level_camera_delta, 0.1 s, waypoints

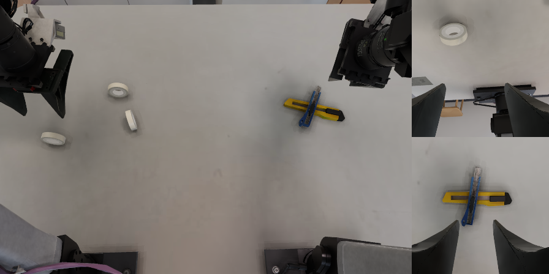R 284 430 317, 14 83 54, 96 1 -27, 41. L -303 434 243, 1 100 -7, 100 -2 -7, 71. Camera 580, 1 92 39, 100 -1 0

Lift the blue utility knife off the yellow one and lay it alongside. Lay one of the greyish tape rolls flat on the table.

R509537514502511498499 L482538509486503503499
